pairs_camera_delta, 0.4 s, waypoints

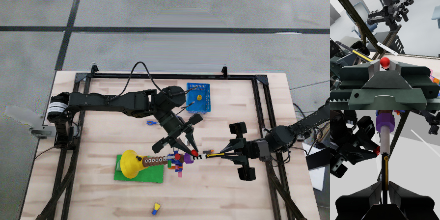R 186 140 737, -90 8 -42, 15 98 -13, 12. L 89 130 742, 62 78 -1, -76 61 23, 16. Camera 1045, 0 -42 -91

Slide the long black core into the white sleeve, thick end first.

R: position x=-1 y=+0 z=+1 rotation rx=+0.7 ry=+0.4 rz=-0.8 grip=-12 | L: position x=+0 y=+1 z=+0 rotation rx=+0.5 ry=+0.4 rz=+0.2 grip=-16
